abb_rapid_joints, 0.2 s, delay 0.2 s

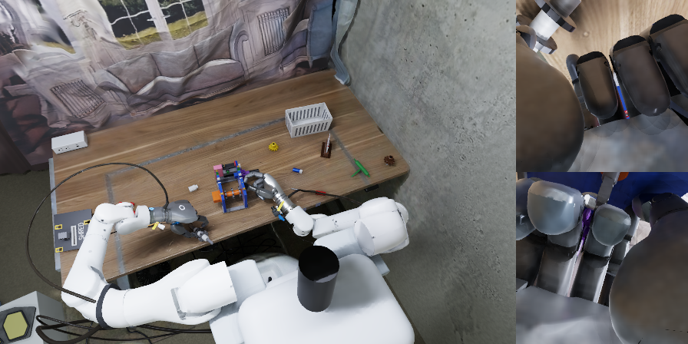R joints -30 -40 -89 -73 28 53 -46, 483 -22 105, 31 95 9, -93 28 24, 0, tips -40 -162 224, -40 -167 224, -8 -128 156, 13 -124 144, 20 -139 139. L joints 22 70 53 -87 53 -64 11, 370 203 64, -11 -11 -99, 49 -87 4, 36, tips -55 149 226, -53 192 226, -16 144 139, 0 148 130, 17 150 127. Camera -195 170 1238, 52 -19 -83, -34 -94 0
T_ROB_R: MoveAbsJ [-30.4,-40.4,-88.7,-72.8,28.0,52.6,-45.7], vmax, fine, tool0;
T_ROB_R: g_MoveTo 0.0;
T_ROB_R: Set_thumb [-39.9,-161.8,224.3];
T_ROB_R: Set_index [-40.2,-166.6,224.2];
T_ROB_R: Set_middle [-8.1,-128.0,156.0];
T_ROB_R: Set_ring [12.7,-124.2,144.1];
T_ROB_R: Set_little [20.2,-139.3,139.1];
T_ROB_L: MoveAbsJ [21.8,69.7,53.2,-86.8,52.9,-64.5,10.6], vmax, fine, tool0;
T_ROB_L: g_MoveTo 35.9;
T_ROB_L: Set_thumb [-55.2,149.3,225.7];
T_ROB_L: Set_index [-53.3,192.1,225.6];
T_ROB_L: Set_middle [-16.4,143.7,138.7];
T_ROB_L: Set_ring [0.4,147.9,129.7];
T_ROB_L: Set_little [17.3,150.3,126.5];

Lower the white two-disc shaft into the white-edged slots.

T_ROB_R: Set_thumb [-40.0,-161.6,224.5];
T_ROB_R: Set_index [-40.1,-166.4,224.1];
T_ROB_R: Set_middle [-8.1,-128.0,155.9];
T_ROB_L: MoveAbsJ [23.5,70.6,51.5,-88.4,58.4,-64.2,16.4], vmax, fine, tool0;
T_ROB_L: g_MoveTo 38.3;
T_ROB_L: Set_index [-53.2,191.9,225.6];
T_ROB_L: Set_ring [0.4,147.9,129.8];
T_ROB_L: Set_little [17.3,150.3,126.6];
